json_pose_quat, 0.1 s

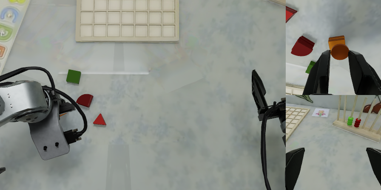R 275 -232 110, 93 19 -32, 20 -98 -1, 82. L 201 183 43, 1 2 -100, -32 95 2, 23. Camera 151 5 686, 13 1 -99, 3 -100 0
{"right": {"position": [0.275, -0.232, 0.110], "rotation": [0.061, -0.807, -0.077, -0.582], "gripper": 0.082}, "left": {"position": [0.201, 0.183, 0.043], "rotation": [0.005, -0.164, 0.986, 0.011], "gripper": 0.023}}

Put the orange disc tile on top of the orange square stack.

{"right": {"rotation": [0.061, -0.807, -0.076, -0.582]}, "left": {"position": [0.203, 0.180, 0.043], "rotation": [0.009, -0.163, 0.987, 0.003], "gripper": 0.012}}
